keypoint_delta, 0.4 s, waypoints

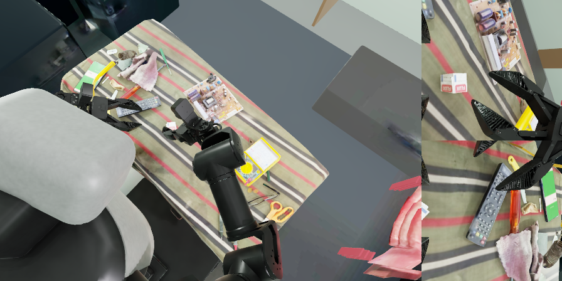R -141 865 395, -58 64 50, 65 0 76, 55. L -254 864 414, 86 50 7, 8 1 -100, 55. Camera 946, 0 94 35, 100 0 0

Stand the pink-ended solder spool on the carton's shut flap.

R547518410510456579552473539 L500498501500501496499500505
